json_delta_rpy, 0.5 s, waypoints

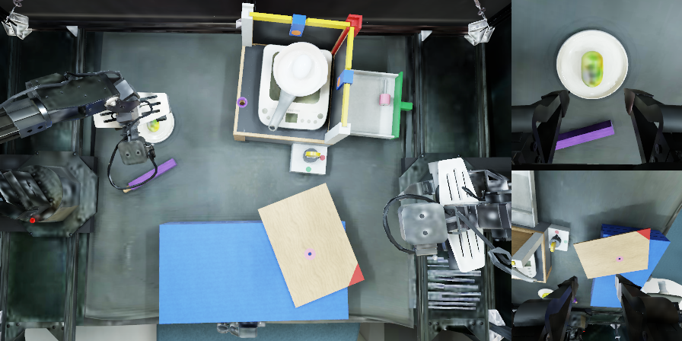R -33 -257 299, -6 32 -94, -99 -15 1, 45. L 174 237 82, -1 -2 -100, 20 -98 2, 56. Camera -4 5 848, 8 -2 -100, 0 -100 2

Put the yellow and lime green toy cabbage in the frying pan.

{"right": {"position": {"x": -0.1, "y": 1.2, "z": -1.6}, "rotation": {"roll": -0.4, "pitch": 0.0, "yaw": 0.0}}, "left": {"position": {"x": 3.3, "y": 5.6, "z": -19.5}, "rotation": {"roll": 1.2, "pitch": 0.1, "yaw": -2.7}}}
